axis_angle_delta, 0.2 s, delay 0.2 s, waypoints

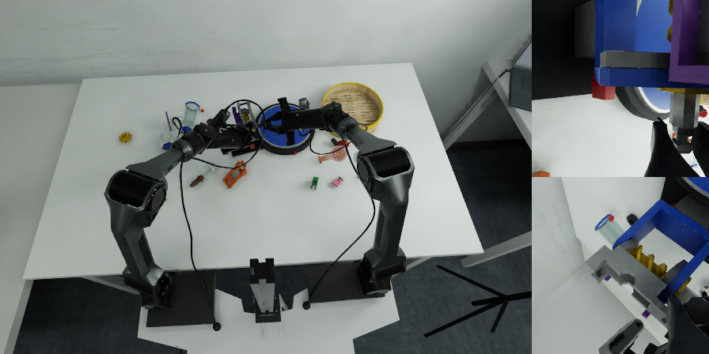R 453 -34 141, 33 80 -50, -68 -16 -71, 16. L 421 18 110, 41 -61 -68, 16 -68 71, 21. Camera -144 -4 924, 46 -1 -89, -6 -100 -1

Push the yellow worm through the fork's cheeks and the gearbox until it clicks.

right position: -0.1 0.0 0.0; rotation: -0.22 0.94 0.25 0.6; gripper: 0.0
left position: -0.4 0.2 0.3; rotation: 0.15 -0.91 0.38 0.6; gripper: 2.2
